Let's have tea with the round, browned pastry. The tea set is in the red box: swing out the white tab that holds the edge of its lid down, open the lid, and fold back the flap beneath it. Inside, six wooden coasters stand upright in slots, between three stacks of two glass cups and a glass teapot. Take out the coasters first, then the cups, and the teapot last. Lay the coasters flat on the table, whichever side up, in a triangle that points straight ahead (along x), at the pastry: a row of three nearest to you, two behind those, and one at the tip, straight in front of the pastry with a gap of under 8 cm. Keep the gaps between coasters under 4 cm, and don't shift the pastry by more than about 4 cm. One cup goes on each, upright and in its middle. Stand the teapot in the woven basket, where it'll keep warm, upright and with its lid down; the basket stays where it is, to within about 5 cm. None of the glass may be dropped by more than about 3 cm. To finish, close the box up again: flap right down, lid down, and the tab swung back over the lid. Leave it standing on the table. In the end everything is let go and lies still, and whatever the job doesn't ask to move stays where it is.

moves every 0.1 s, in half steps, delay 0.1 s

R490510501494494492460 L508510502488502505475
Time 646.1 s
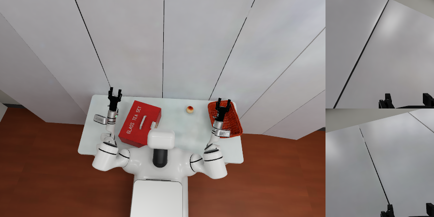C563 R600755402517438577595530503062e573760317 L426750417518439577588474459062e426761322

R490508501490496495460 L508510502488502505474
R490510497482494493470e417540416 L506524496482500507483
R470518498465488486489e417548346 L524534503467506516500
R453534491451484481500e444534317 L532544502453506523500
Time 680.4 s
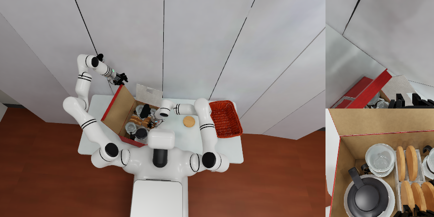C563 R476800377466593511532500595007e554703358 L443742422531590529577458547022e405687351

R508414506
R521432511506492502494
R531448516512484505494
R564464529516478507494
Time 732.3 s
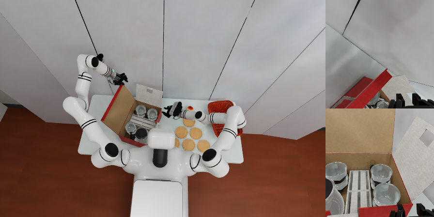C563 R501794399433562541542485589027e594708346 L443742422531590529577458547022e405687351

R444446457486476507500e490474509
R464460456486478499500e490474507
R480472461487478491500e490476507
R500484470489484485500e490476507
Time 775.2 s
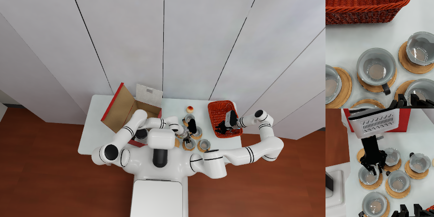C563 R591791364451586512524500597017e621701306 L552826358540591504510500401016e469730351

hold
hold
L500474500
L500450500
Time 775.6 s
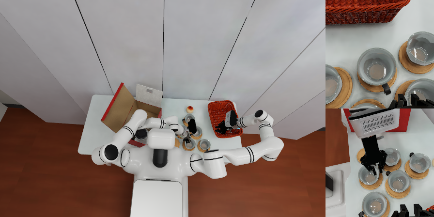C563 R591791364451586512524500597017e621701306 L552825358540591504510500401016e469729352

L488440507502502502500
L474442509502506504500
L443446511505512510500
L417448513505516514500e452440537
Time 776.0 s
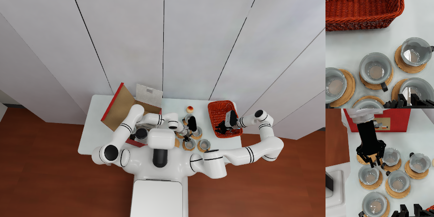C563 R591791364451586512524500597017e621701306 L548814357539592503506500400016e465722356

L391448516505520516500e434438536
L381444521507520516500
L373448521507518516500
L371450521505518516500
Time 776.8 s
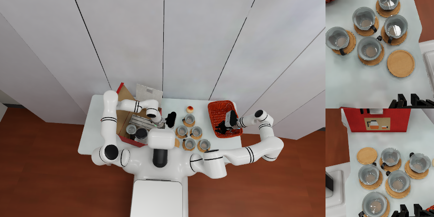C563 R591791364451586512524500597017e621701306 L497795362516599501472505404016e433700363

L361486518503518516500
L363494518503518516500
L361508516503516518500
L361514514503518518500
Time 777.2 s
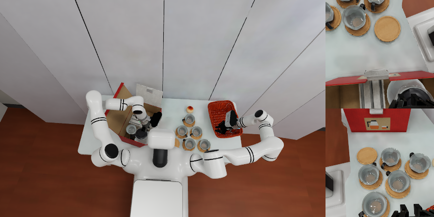C563 R591791364451586512524500597017e621701306 L474793365507600502459504409016e418695359

L367522513505518518500e428502462
L372528511505516518500e436508461
L400530506503514514500
L426526504503512512500
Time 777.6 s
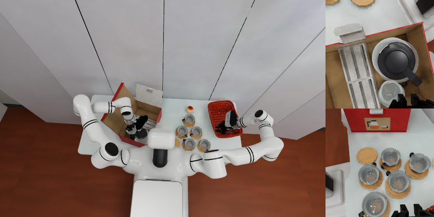C563 R591791364451586512524500597017e621701306 L448798367495600505446501416016e405695353

L466514502502506504500
L490506501
hold
hold
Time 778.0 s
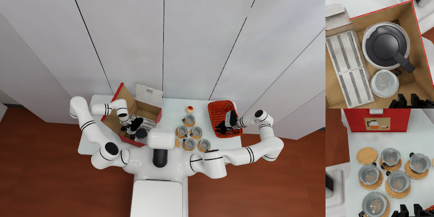C563 R591791364451586512524500597017e621701306 L441801367492599506443500418016e402696350

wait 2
L500518502500500500510
L498538502500500500510
L496564498498500500507
L494582500
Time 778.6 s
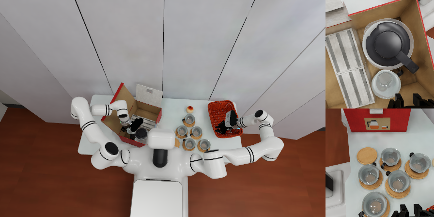C563 R591791364451586512524500597017e621701306 L441807369491599507443501418026e402700351

L496584498
L498578498
L502558496e502560492
L502542494e499552490
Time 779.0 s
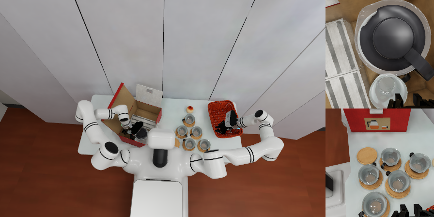C563 R591791364451586512524500597017e621701306 L439821370491599506443500418026e403710351

L502534492
L500530494
L502518498
L502508498
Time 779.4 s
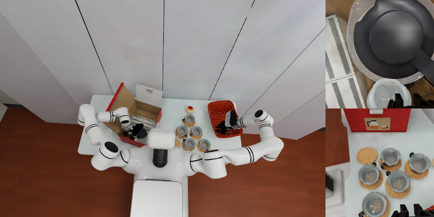C563 R591791364451586512524500597017e621701306 L439827369492599506443500418026e403716350

hold
hold
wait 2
L500500498500500500474
L500500498500500500474
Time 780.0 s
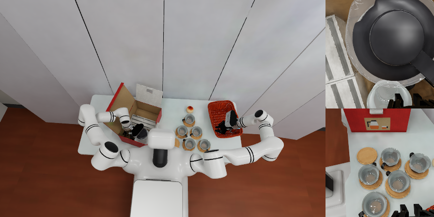C563 R591791364451586512524500597017e621701306 L440828369492599506443500418015e404717350

L500500498500500500486
hold
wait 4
L500478498
L500454498
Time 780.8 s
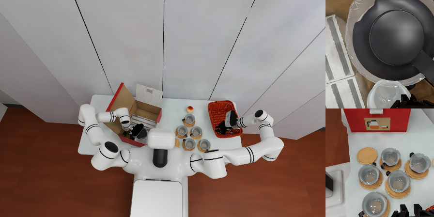C563 R591791364451586512524500597017e621701306 L440827369492599506443500418005e403716350

L498416504
L496392506
L494384508
L492384508
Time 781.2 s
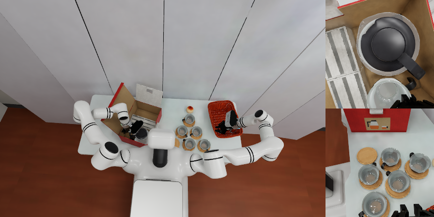C563 R591791364451586512524500597017e621701306 L440811368492600505443500418005e401705350

L500408506
L510432505502498502497
L538456496500492502497
L564464494502488502497
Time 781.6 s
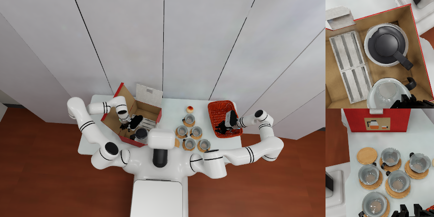C563 R591791364451586512524500597017e621701306 L443793368491599505446499416004e404694351

L597470483500488500497
L617470476500488500497
L628476467500490498497
L628480465500490500497e622510539
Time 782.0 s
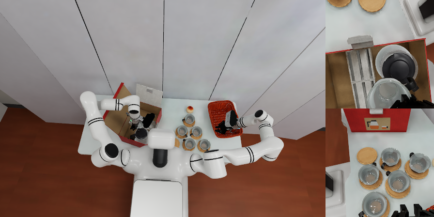C563 R591791364451586512524500597017e621701306 L461788364490599504456500410004e418693359

L626486461500488500497
L628490457500488500497
L624502457500488500497
L622512457500488500497
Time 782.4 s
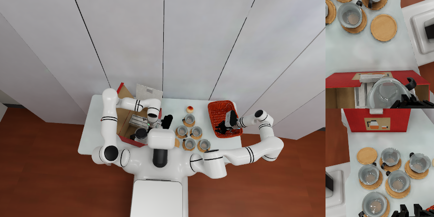C563 R591791364451586512524500597017e621701306 L489786357491599503468500405004e446696363

L610538458500486502497
L602560460500484502497
L586584463500484500497
L578598464500484500497
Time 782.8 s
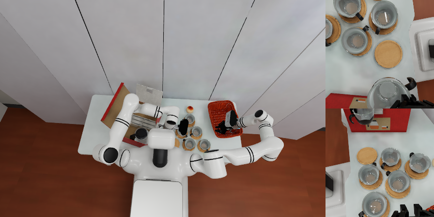C563 R591791364451586512524500597017e621701306 L510797350490600502481500402004e467703358

L560608467498484502497
L554610467498484500497
L533594476500490500497
L517578481500496500497
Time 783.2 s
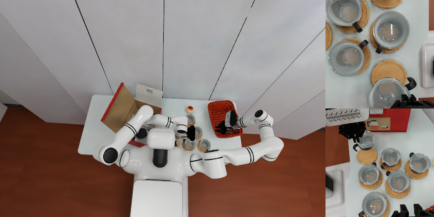C563 R591791364451586512524500597017e621701306 L520816346490599501491500400004e479715351

L505554490
L500538494
L500518498
L500506498e506494496
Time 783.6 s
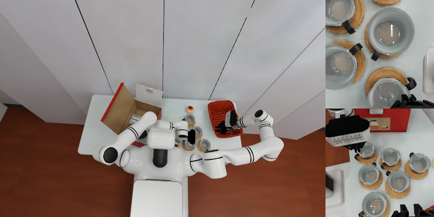C563 R591791364451586512524500597017e621701306 L521826344490599501493500400004e482721346

Le506492498
hold
hold
hold
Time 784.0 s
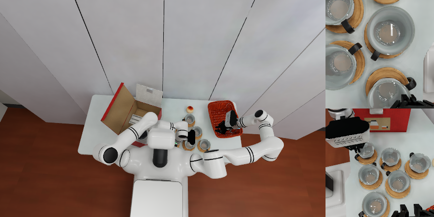C563 R591791364451586512524500597017e621701306 L521826344490599501492500400005e482721346

R500500500500500498511 L500498500500500500514
R500500500500500498511 L500498500500500500513
R502500500500500500507 L500498500500500500510
L500500502
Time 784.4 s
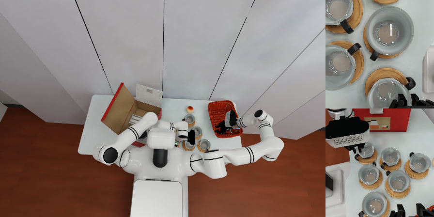C563 R591791364452587512524500597028e621701306 L521826344490599501493500400016e482721346

hold
hold
hold
L500476502
L500450502
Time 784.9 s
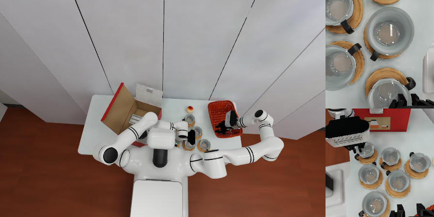C563 R591791364451587512524500597028e621701306 L521825344490599501492500400016e481719347

L493434512502498498500
L483430523504498496500
L463426548508498492500
L446424565509496489500
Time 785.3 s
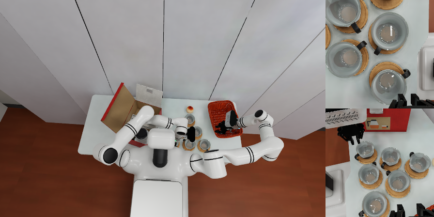C563 R591791364451587512524500597028e621701306 L519813346492600502493501400016e476711353

R476500501498498500500 L431422584511494487500
R450500503498496498500 L425422588511494487500
R414500507498490498500 L423422592509494487500
R396500508498486498500 L421424590509494485500
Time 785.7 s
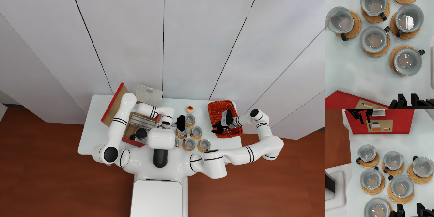C563 R584792364451587510523502597028e620701308 L506798360500600508495508400016e456700362

R378500511498484500500 L419426591511492485500
R372500511498484500500 L417426589511492487500
R366500511498482500500 L419426587509492487500
R364498511498482498500 L417426587509492487500
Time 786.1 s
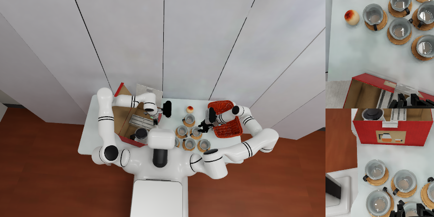C563 R560792365451587502514505599028e617701317 L491782378510598515498516401016e432690362

R364498507500482498500 L415428587509492487500
R362496506502480500500 L415428587509492487500
R364498501500482500500 L417428585509490487500
R362496498500484500500 L416428583509490487500
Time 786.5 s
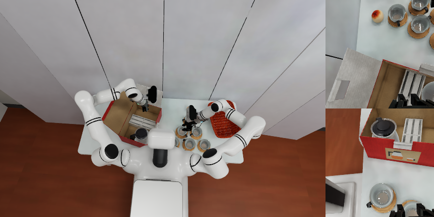C563 R530793367453588495503507600028e605704335 L473766397519595523503523403016e412685354

R361496492502484500500 L416428583509492487500
R363496488504484500500 L414430581507492488500
R363498484504484498500 L418432577507492488500
R363500482502484498500 L424436574507494490500
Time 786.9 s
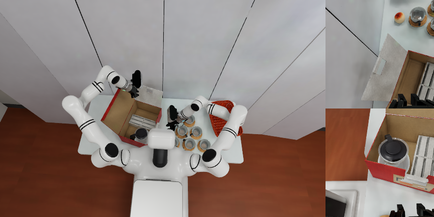C563 R503792365455589492495507600028e587706349 L457751414526592530508529405016e404682348

R363502480502484500500 L441450557506494492500
R364506475502486498500 L458464540504496492500
R366508473504486498500e365498521 L483482517
R364510471504486498500 L496496504
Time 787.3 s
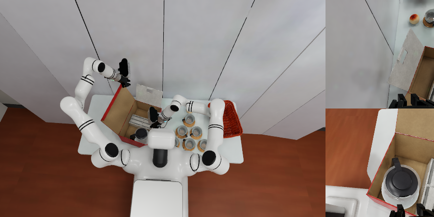C563 R480793362456589490488505599028e566707357 L448743423530589534512532406016e403682348

R370510473502486498500 L504502498
R376512469502484498500 L504502498
R406514471500488496500 L504502498
R430512474500490496500
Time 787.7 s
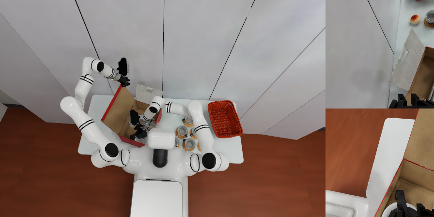C563 R455795359458590488479503598028e541708355 L448743423530589534512532406016e403682348

R467508486
R489504489
hold
hold
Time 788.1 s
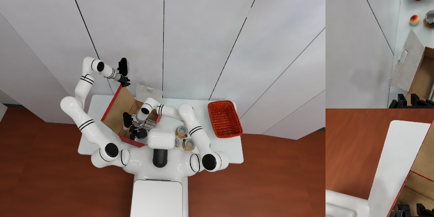C563 R449796356460591486476504597028e531710352 L448743423530589534512532406016e403682348

hold
R500522502
R500542502498500500500
R502558498
R500562496494502498500
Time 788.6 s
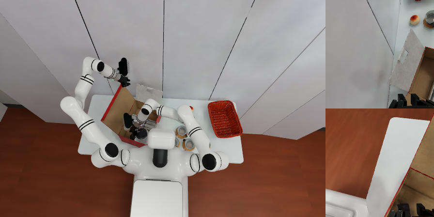C563 R449801357460591486476504597028e530713350 L448743423530589534512532406016e403682348

R500556496
R498546494498504500500
R498538498504506502500
R508540508510506499500
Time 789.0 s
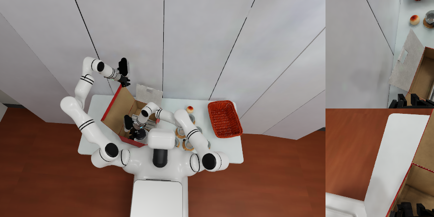C563 R447810357459590486478505597028e527719348 L448743423530589534512532406016e403682348

R508524506506504500500e508498506
R498504502e500490504
R498496504
R498496500
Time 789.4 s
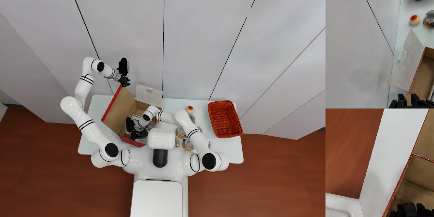C563 R449815358459591490481502598028e529720348 L448743423530589534512532406016e403682348

hold
hold
hold
R498500500500500500472 L500500500500500500510
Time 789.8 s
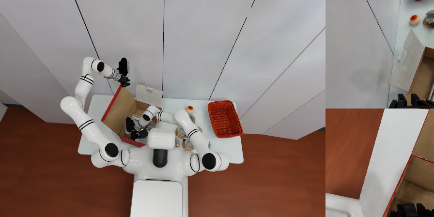C563 R448815358459591490481502598028e529719348 L448743423530589534512532406016e403682348

R500500500500500500472 L500500500500500500510
R500500500500500500481 L500500500500500500507
R500500500500500500481
R500500500500500500481
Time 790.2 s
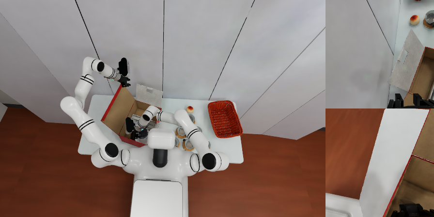C563 R448815358459591490480502598020e529718349 L448743423530589534512532406026e403682348

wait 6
R498478502502502500490
R496454504504504500490
R491418513
R491398521504502502490
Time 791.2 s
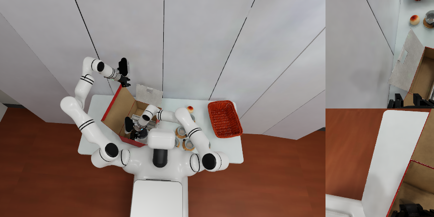C563 R448809357459591491482502598020e530714350 L448743423530589534512532406026e403682348

R492388536502512502490
R497390550502520500490
R513396559504524500490
R529404558502526500490
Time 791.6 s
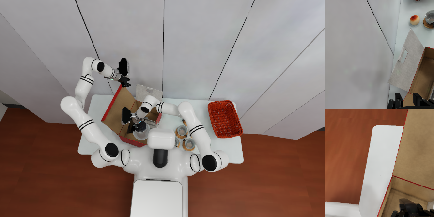C563 R447788364458591496493501600020e532701353 L448743423530589534512532406026e403682348

R557422559502528500490
R571432560502528502490
R597452559502530500490
R609462560502532500490
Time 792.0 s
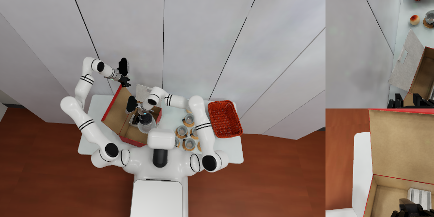C563 R459774374459591504513501599020e544690355 L448743423530589534512532406026e403682348

R619478552502530500490
R621484551504530502490
R625494545502528502490
R625498545502528502490
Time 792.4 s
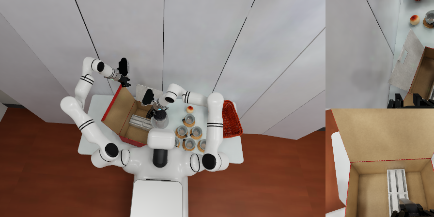C563 R483770383461591513533500594020e564683354 L448743423530589534512532406026e403682348

R624504541502528500490e590480469
R624504539502528500490e584482465
R622502537502528502490
R626504537500528502490
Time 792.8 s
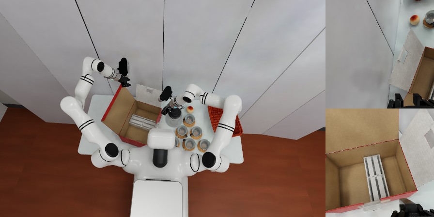C563 R508771390464591521550500587020e582680349 L448743423530589534512532406026e403682348

R628508533500528500490
R626508531500528500490
R626510529502528500490
R628510529502530500490
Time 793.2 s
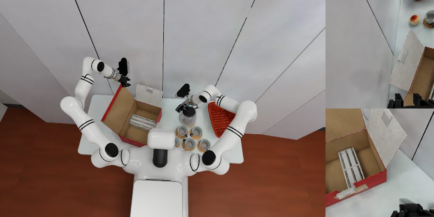C563 R536774397469591528567500574020e597680339 L448743423530589534512532406026e403682348

R628510527500528500490
R628512525500528500490
R628512525500530500490
R627512521500530500490
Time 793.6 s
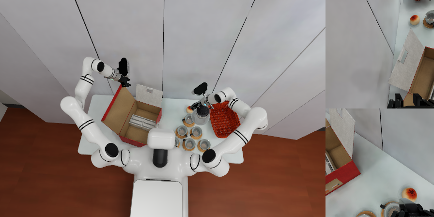C563 R561776402475591533580500560020e605681331 L448743423530589534512532406026e404682348

R627512523502530500490 L520514505500506508500
R627514519500530500490 L540528508499512514500
R625514521500530502490 L579546512499524520500
R623514519500530502490 L597558515501530526500
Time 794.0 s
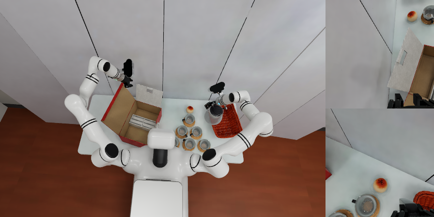C563 R587779407483591538591500542020e610684326 L455748425524592532502532405026e412684353

R621518517500532500490 L613566514502534530500
R615520516500534500490 L611564516502534530500
R591516513500528500490 L591554513499530524500
R569514508498522500490 L567544508499522520500
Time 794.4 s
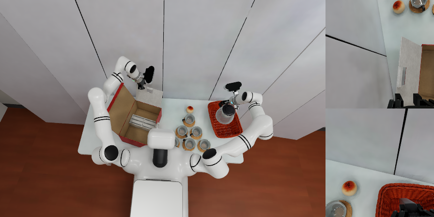C563 R611782410492591542598499520020e612689326 L475760428513595528475530408026e431687361

R530508506500510502490 L530524504501510510500
R506504504 L514508497
R496502502
L496498504
